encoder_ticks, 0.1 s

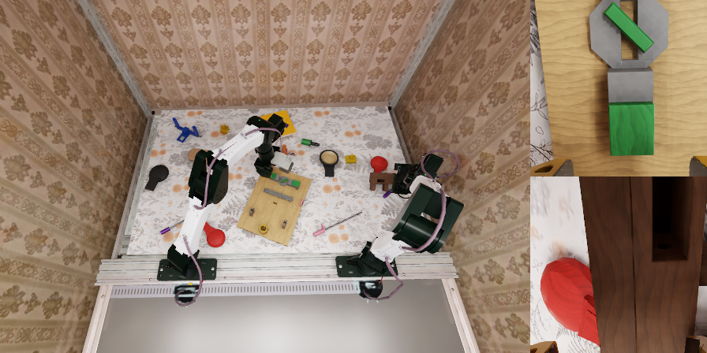R joints -35 87 43 -12 -17 66, 316 -469 66, 60 -7 -80, -79 8 -60, 54. L joints -36 134 120 -73 10 77, 360 9 73, -8 -17 -98, -92 39 1, 48. Camera -169 16 958, 49 2 -87, -1 -100 -3
1648,3038,2536,1910,1852,2802,54,1638,3572,3411,1215,2164,2923,48

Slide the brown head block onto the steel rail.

1650,3065,2511,1935,1868,2801,54,1638,3572,3411,1215,2164,2923,49
